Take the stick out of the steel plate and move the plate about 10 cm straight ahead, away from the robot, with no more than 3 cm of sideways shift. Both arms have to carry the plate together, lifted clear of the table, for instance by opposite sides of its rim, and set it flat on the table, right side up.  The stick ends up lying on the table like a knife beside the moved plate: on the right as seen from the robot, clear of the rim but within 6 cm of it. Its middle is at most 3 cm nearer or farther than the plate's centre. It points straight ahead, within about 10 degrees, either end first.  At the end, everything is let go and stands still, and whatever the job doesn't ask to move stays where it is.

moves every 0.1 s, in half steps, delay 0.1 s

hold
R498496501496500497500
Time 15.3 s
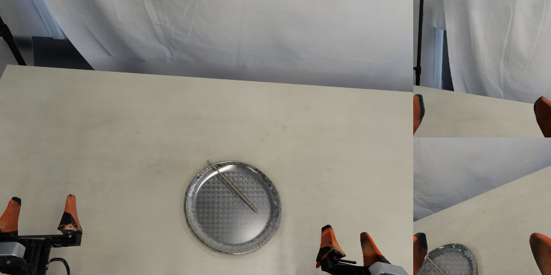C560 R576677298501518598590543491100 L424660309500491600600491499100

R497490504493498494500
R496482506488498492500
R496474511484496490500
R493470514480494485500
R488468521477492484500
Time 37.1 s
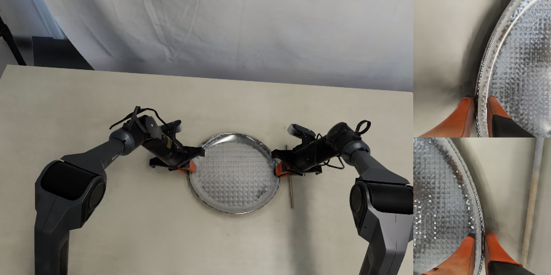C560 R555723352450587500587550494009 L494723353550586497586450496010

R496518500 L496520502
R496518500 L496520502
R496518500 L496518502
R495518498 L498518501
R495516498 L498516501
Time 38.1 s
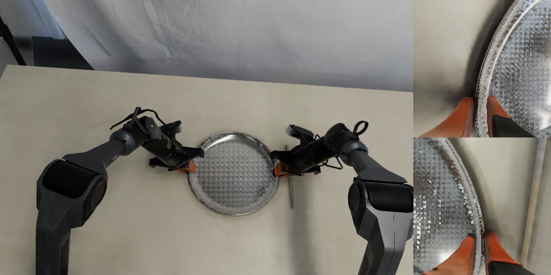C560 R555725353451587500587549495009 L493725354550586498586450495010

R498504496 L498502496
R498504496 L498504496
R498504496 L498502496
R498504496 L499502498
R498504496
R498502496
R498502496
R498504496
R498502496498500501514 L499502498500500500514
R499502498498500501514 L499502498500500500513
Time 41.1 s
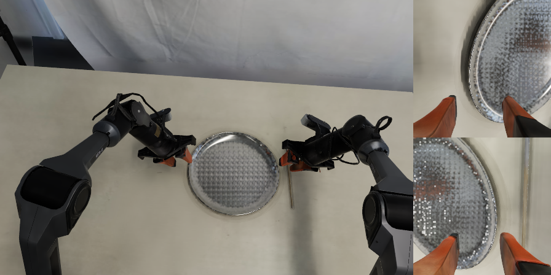C560 R559708352450586507586550489039 L488708353550586496586450499039

R507482506 L501482506
R504490505 L501492502
R501496502 L501498502
hold
hold
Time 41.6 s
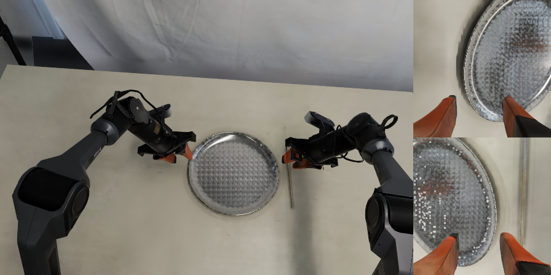C560 R560706352450586508586550489039 L488706354551586497586449498039

hold
hold
hold
hold
hold
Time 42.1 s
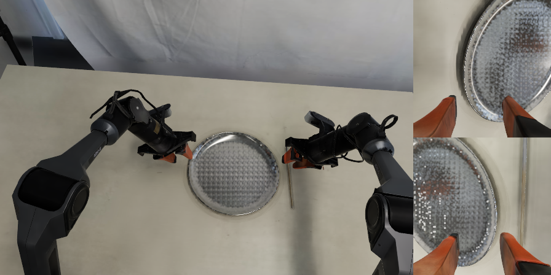C560 R560706352450586508586550489039 L488705354551586497586449498039

hold
hold
hold
hold
hold
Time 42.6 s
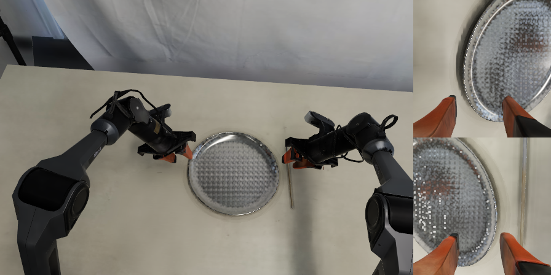C560 R560706352450586508586550489039 L488705354551586497586449498039

done
